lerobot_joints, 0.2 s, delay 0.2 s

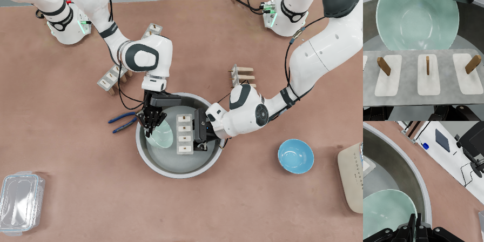R joints 51 31 -5 -111 -85 136 83, 564 -114 128, 81 -20 -56, 25 -74 63, 7. L joints 7 63 -48 -102 5 165 72, 558 35 34, -1 -67 -74, -100 2 0, 61. Camera 830 29 1042, -32 -2 -95, 2 100 -3
{"right_j1.pos": 51.4, "right_j2.pos": 31.1, "right_j3.pos": -4.7, "right_j4.pos": -111.2, "right_j5.pos": -85.2, "right_j6.pos": 135.6, "right_j7.pos": 83.0, "right_grip.pos": 8, "left_j1.pos": 7.5, "left_j2.pos": 62.7, "left_j3.pos": -48.0, "left_j4.pos": -101.9, "left_j5.pos": 5.2, "left_j6.pos": 165.4, "left_j7.pos": 71.5, "left_grip.pos": 69}

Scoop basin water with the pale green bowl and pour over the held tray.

{"right_j1.pos": 49.5, "right_j2.pos": 28.3, "right_j3.pos": -4.9, "right_j4.pos": -113.4, "right_j5.pos": -86.4, "right_j6.pos": 140.9, "right_j7.pos": 89.6, "right_grip.pos": 0, "left_j1.pos": 7.2, "left_j2.pos": 63.1, "left_j3.pos": -47.6, "left_j4.pos": -101.8, "left_j5.pos": 5.3, "left_j6.pos": 165.5, "left_j7.pos": 71.6, "left_grip.pos": 24}
